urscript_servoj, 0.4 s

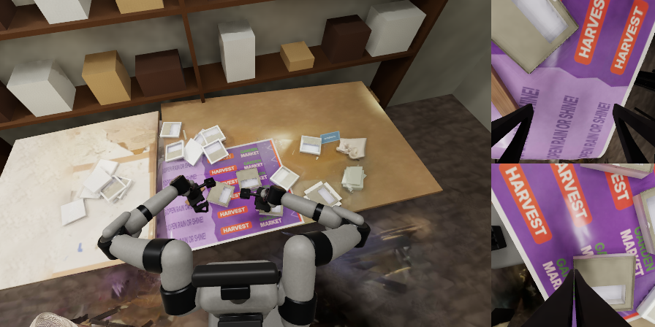R joints -40 50 -59 -123 9 60 -41, 390 -74 108, 8 28 -96, 98 -18 3, 1. L joints -42 56 -50 -112 19 61 -52, 408 184 114, -6 -28 -96, -86 -47 20, 89. Camera -104 -33 1212, 55 1 -83, -2 -100 -3
servoj([-0.6937, 0.8643, -1.0314, -2.1480, 0.1625, 1.0443, -0.7147]) # right
rq_move(252) # right
servoj([-0.7249, 0.9716, -0.8808, -1.9514, 0.3393, 1.0666, -0.9121]) # left
rq_move(2) # left

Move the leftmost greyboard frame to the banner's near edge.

servoj([-0.5872, 0.7121, -0.9353, -2.0155, 0.1758, 1.0047, -0.6484]) # right
rq_move(255) # right
servoj([-0.6647, 0.8235, -0.7418, -1.7374, 0.3963, 1.1092, -0.9061]) # left
rq_move(3) # left
